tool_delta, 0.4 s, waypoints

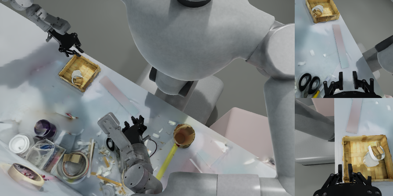R -266 892 469, 60 70 -38, -53 0 -85, 12. L -54 811 171, -19 67 72, 79 -34 52, 21. Camera 952, 0 95 30, 100 0 0

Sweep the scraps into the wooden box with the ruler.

R512497428500499500533 L500500500500500500501
